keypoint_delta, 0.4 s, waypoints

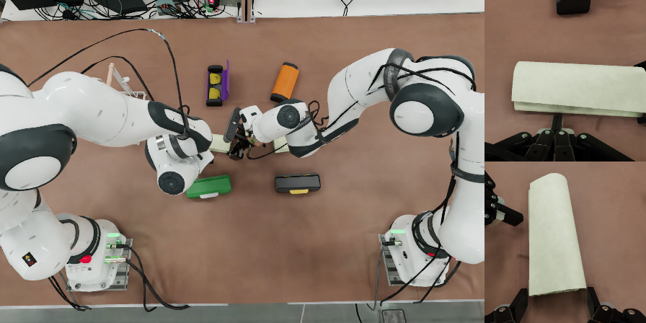R -46 1013 441, -51 85 13, 26 1 97, 71. L -162 1004 407, 7 81 58, 99 0 -12, 0. Camera 1024, -1 94 35, 100 1 0

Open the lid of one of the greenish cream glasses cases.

R501500499498501497501501505 L500499500496500501505500500
